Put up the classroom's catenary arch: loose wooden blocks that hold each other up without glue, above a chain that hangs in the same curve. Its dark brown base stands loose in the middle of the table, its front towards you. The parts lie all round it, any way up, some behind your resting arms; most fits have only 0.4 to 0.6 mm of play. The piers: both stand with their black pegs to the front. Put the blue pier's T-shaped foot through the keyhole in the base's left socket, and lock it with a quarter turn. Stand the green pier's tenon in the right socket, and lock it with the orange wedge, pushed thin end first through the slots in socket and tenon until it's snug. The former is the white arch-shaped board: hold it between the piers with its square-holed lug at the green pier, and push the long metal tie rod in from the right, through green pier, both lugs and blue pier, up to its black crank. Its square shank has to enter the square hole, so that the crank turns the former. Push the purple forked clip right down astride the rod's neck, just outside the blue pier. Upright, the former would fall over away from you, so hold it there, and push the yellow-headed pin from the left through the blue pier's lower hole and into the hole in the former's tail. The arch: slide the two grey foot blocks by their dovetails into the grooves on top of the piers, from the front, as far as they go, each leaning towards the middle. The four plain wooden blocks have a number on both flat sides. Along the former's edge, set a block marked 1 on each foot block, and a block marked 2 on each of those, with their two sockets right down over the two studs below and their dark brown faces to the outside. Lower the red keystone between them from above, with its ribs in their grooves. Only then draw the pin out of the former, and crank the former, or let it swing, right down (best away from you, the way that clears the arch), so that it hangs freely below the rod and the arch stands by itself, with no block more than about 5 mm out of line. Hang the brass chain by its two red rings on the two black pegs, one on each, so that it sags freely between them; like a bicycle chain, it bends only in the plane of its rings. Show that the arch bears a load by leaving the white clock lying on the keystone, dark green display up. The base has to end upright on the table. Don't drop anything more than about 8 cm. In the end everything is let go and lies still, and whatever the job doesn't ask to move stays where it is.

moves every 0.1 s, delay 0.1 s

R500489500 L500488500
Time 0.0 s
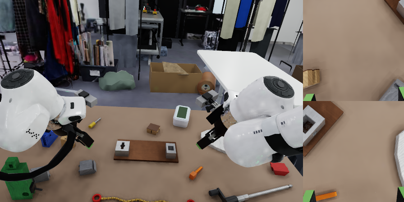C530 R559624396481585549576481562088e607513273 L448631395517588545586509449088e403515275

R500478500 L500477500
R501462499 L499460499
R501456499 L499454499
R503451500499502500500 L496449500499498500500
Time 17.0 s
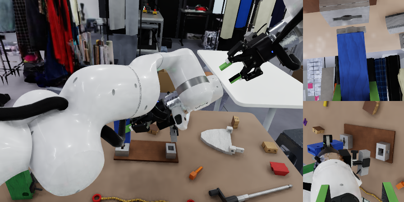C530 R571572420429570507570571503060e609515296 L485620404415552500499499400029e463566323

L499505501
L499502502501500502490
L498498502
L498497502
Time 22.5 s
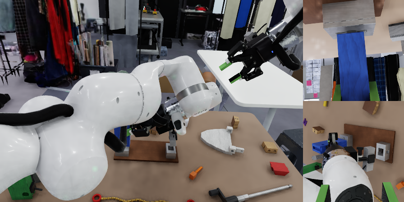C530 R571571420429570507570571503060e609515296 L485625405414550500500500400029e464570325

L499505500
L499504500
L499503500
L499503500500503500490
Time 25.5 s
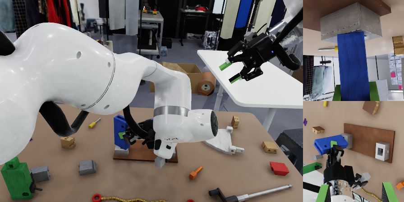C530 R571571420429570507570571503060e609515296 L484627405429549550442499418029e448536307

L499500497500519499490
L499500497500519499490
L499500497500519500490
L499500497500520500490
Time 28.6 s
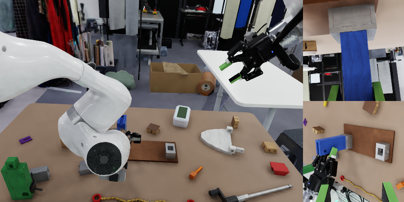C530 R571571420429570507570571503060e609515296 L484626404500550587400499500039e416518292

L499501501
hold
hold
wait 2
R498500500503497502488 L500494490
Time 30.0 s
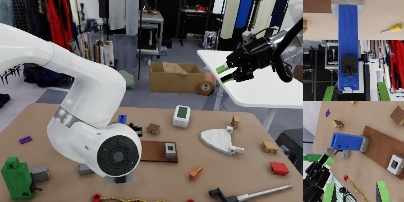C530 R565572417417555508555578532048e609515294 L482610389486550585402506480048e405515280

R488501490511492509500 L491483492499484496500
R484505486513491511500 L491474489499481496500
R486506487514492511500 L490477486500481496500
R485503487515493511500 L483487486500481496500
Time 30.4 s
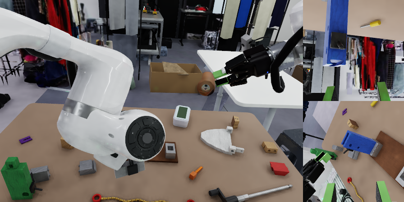C530 R560573413410543506540577550048e609515293 L478602385470552580410512458048e404515278

R485504485515493511500 L482488486499481496500
R485504485515493510500 L480492484499481496500
R485505486515494510500 L477494484499481496500
R485505487516495509500 L474499484499481496500
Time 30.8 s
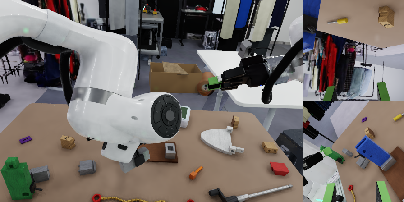C530 R553575407404528504523568570048e609514292 L470598379453556568426516435048e405515277

R485505486517496509500 L473500484499481496500
R486505486517496508500 L472501483498481496500
R487506486517496508500 L472502482498481496500
R487507487517497507500 L472503482497481497500
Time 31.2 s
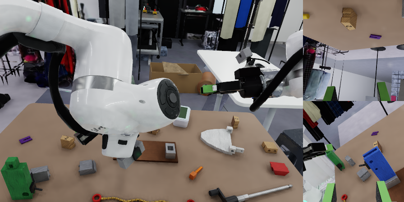C530 R547578401401516503511550586048e609514291 L458599373439561551448519416048e405515277

R487507488517497506500 L473505483497482497500
R488509488517497505500 L476507484496481497500
R489509488516498505500 L477508485496481497500
R490513489516498505500 L480510486495481497500
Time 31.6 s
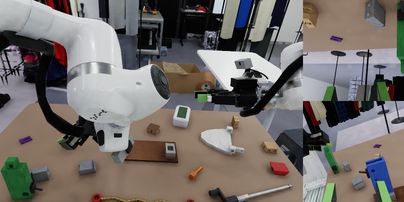C530 R542581396400507502504526596048e608514292 L447602366431566530474516405048e405515278

R489515488516498504500 L482513486494482497500
R486512492512498503500 L482515486492483498500
R485509494508499502500 L484515488492485499500
R488504497506499502500 L490510492495490499500
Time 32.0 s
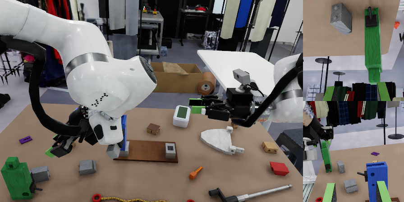C530 R537587392400502500500507600048e607515294 L439607360429570505500506400048e406515281

R492502499503500501500 L492508495497495500500
R494501500 L491507496
R493500500501500500500 L489509496499498500500
R494501500 L492508498
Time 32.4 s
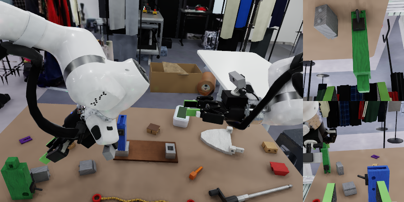C530 R534588391400501500500503600048e607515295 L436611358429570496507502400048e408516282

R495500500501500501500 L493504498499499499500
R496500500 L494504498
R496500500501500501500 L494505498499498500500
R495501500 L494505498
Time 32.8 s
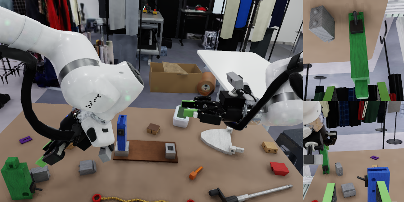C530 R532588390400501500500501600048e606515295 L433614357430571494509500400048e407516282

R496501500 L495504498
R498501501 L497503499
L498501499
hold
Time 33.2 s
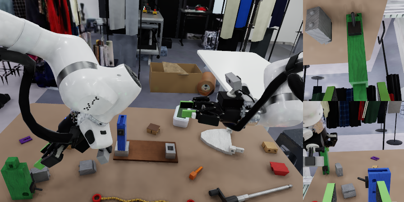C530 R531589390400500500500501600048e606515295 L432615357430571493510500400048e407516282

hold
hold
hold
hold
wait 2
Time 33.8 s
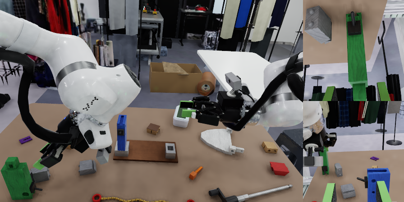C530 R531589390400500500500501600048e606515295 L432615357430571493510500400048e406516282

hold
L490509499
L480519498
L476525497500499499500
L481520498
L487513499
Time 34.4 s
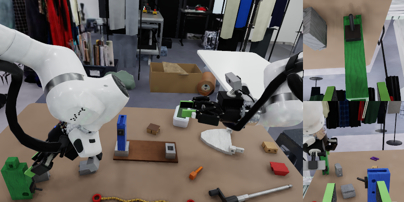C530 R531589390400500500500501600048e606515295 L424622356430571492511500401048e404515281

L490511499
L491510499
L492508500
L494505500
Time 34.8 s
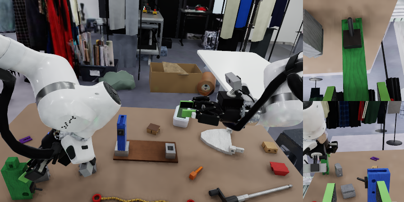C530 R531589390400500500500501600048e606515295 L420627355430571492511500401048e403515281

L495504500
L495504499
L496505500
L497504500
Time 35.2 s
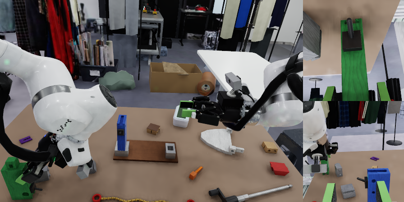C530 R531589390400500500500501600048e606515295 L418629355430571492511500401048e403515281

L497503500
L498502500
L499502500
L499500501500499500460
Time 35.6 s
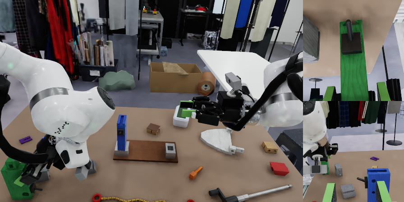C530 R531589390400500500500501600048e606515295 L417630355430571492511500401048e403515281

L499500500500499500460
L500500501500500500460
L501500500500500500464
L501500500500500500471
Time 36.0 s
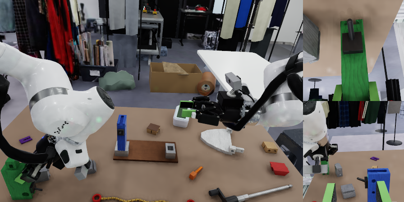C530 R531589390400500500500501600048e606515295 L416630355430571492511500401029e403515281

L500500500500500500471
L500500500500500500471
L500488500
L500476500
L507460504498500497490
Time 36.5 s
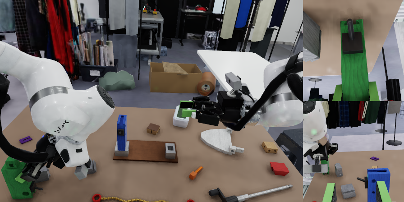C530 R531589390400500500500501600048e606515295 L417628355430571492511500401029e402515280

L513456507496500493490
L521466513495500488490
L524479516495501485490
L518490513496501488490
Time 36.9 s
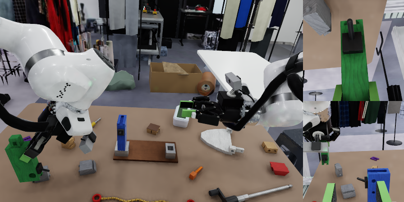C530 R531589390400500500500501600048e606515295 L423613359440579490510494401029e399516276

L520491514496501488490
L526491516495501485490
L520492514497501488490
L518493514498501488490
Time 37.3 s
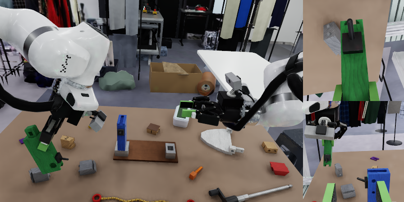C530 R531589390400500500500501600048e606515295 L433609366456589486506487401029e399516279

L525495514497502485490
L520494515498501487490
L518494514498501489490
L527494514499502485490
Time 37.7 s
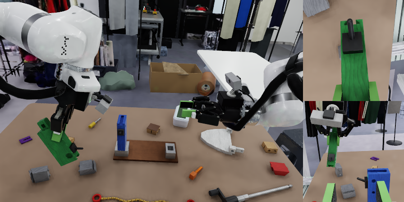C530 R531589390400500500500501600048e606515295 L441607371472595484502484401029e400516281

L521493513499501487490
L518493511499501488490
L527493512499502484490
L522493512500501487490
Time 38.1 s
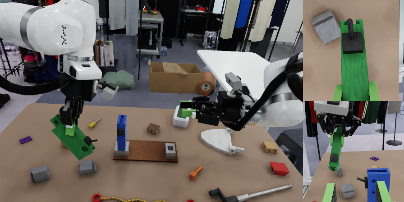C530 R531589390400500500500501600048e606515295 L451604376491598483496483402029e401516283

L519494511500500488490
L528492511500501485490
L523492510500500487490
L520492509500500488490
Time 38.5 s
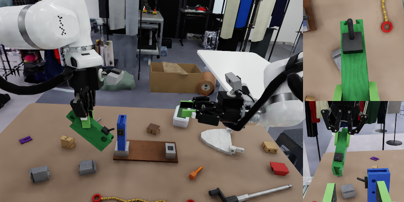C530 R531589390400500500500501600048e606515295 L461601381511598484492484402029e401516285

L529490509501500484490
L523491508501499487490
L521493506501499489490
L529489507502499485490
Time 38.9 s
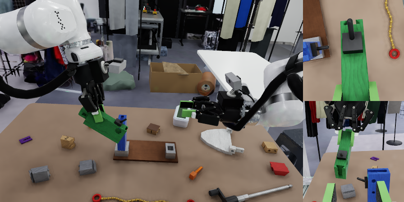C530 R531589390400500500500501600048e606515295 L470598384529595485490487401029e402516286

L524491506502498487490
L521492505502498488490
L529488505503497485490
L525489504502497487490
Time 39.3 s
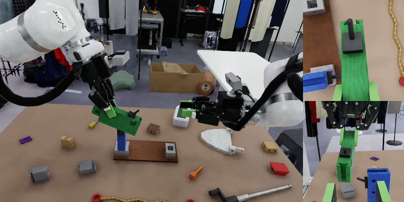C530 R531589390400500500500501600048e606515295 L481593387547588489491492401029e401516286

L519493503502497490490
L519490504502497489490
L522490503502496489490
L515495501502497492490
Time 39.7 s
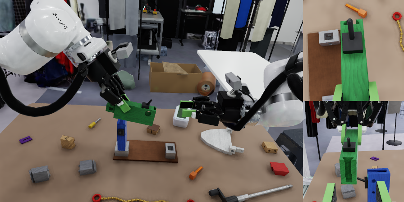C530 R531589390400500500500501600048e606515295 L491590389561579493495496400029e401516285

L512494502502498494490
L510494501501498494490
L509495501501498495490
L507496501502498496490
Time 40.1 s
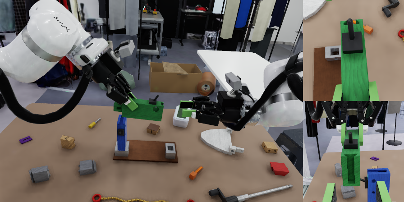C530 R531589390400500500500501600048e606515295 L496588389567574497498498400029e400516285

L507496501501499497490
L507495501501499496490
L507496502501498496490
L505497501501498497490
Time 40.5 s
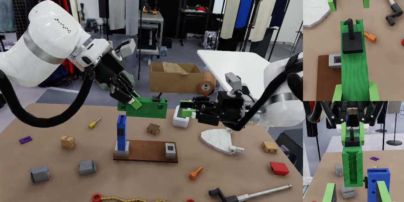C530 R531589390400500500500501600048e606515295 L499586390571571499500499400029e400516285

L502499499
hold
hold
hold
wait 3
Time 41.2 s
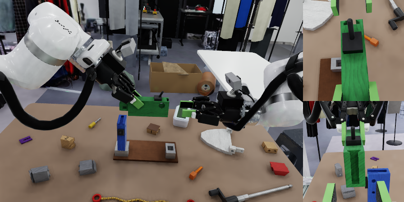C530 R531589390400500500500501600048e606515295 L499586390572570500501500400029e400516284

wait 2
R485499500501500500500
R472499499
R467500500
R484501501
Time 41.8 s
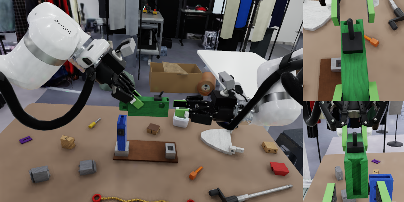C530 R524588390400500499499500600048e605515295 L499586390572569500501500400029e400516284

R491500502501500499500
R489500501
R483500499
R487501501
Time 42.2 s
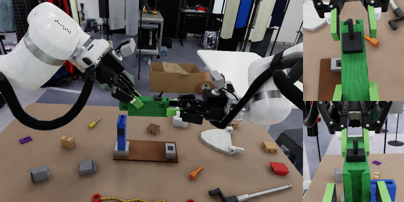C530 R518588390400501499499499600048e603515296 L499586390572569500501500400029e400516284

R492500501
R493500501
R492501500
R494501500
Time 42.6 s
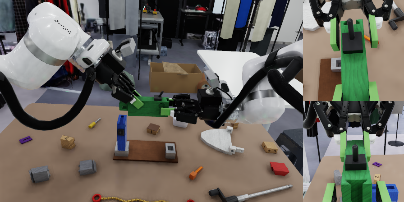C530 R514588390400501499499499600048e603516296 L499586390572569500501500400029e400516284

R495501501
R495500501
R495501501
R497501501
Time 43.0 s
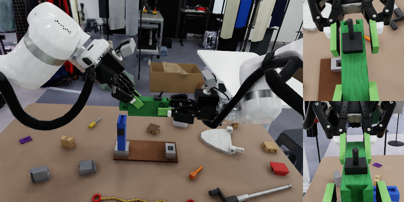C530 R512588390400501499499499600048e602516296 L499586390572569500501500400029e400516284

R499501501501500500460
R499500500501500500460
R499500500500500500460
R500500500500500500464
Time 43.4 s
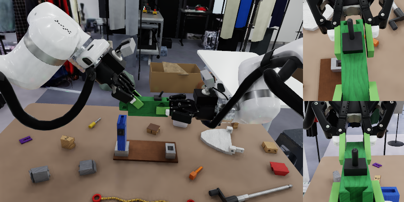C530 R512588390400501499499499600033e602516297 L499586390572569500501500400029e400516284

R500500500500500500471
R500500500500500500471
R500500500500500500471 L500500500500500500514
L500500500500500500512
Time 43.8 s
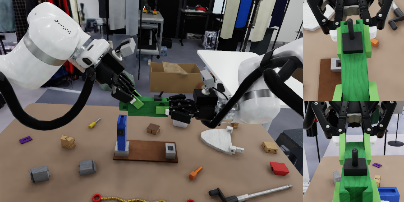C530 R512588390400501499499499600029e602516297 L499586390572569500501500400029e400516284

L500500500500500500512
L500500500500500500506
hold
hold
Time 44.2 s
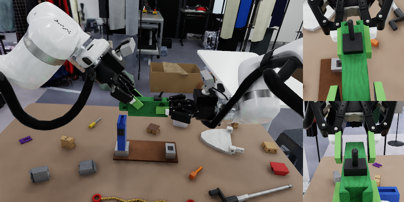C530 R512588390400501499499499600029e602516297 L499586390572569501501500400041e399516284

R501501501503499498490 L491492500
R502503502506497496490 L483483500
R502504504508495494490 L479472500498498499500
R503505505509494493490 L482468500496496498500
R503505504507495494490 L488474501496496498500
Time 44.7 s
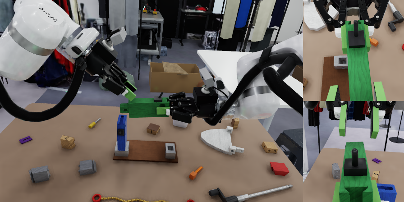C530 R512589391400508495494490599029e602516298 L493577390573568501503498400041e396516281

R504505504508494493490 L496473503494493496519
R504507505511493491490 L502469504491489494519
R503506505508495493490 L505474503494491495517
R503505505508495493490 L504477503493491495507
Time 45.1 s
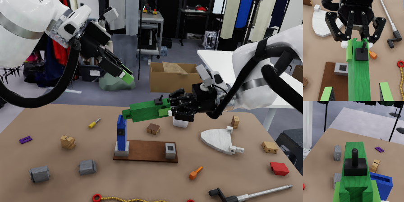C530 R514591393403520488484478596029e601517300 L492565392578563504515488402057e393516278

R504508504511493490490 L505476504490487494500
R504507507513491487490 L498477503490485493500
R504507507512491488490 L492484500490485493500
R505509506511491488490 L483497498490487494500
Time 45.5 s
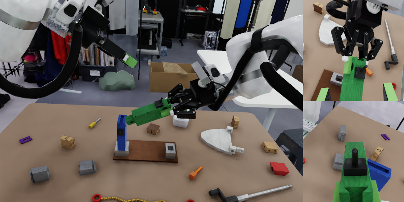C530 R515594395408536483470466589029e601517301 L492556393582557511531473409060e391516276

R506508507511491487490 L481502497492488495500
R505506506511491487490 L479506496492489496500
R505505506511491487490 L478508495493489496500
R506506506510491487490 L476510495493490496500
